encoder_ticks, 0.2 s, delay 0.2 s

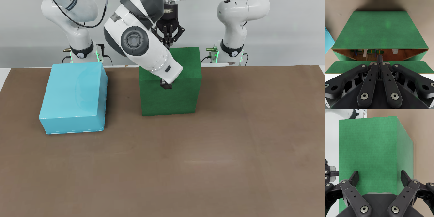R joints -3 24 44 -88 19 94 -49, 410 36 246, -51 32 -80, 85 4 -53, 88. L joints 5 -47 -57 -134 -22 123 141, 317 30 267, 45 2 -89, -5 100 0, 0. Camera 1052 -30 889, -59 4 -81, 4 100 2
2009,2318,2545,1041,2263,3118,1491,88,2102,1514,1401,523,1795,3450,3657,0

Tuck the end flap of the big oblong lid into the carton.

2010,2316,2545,1030,2262,3124,1490,87,2103,1528,1402,529,1791,3434,3660,0
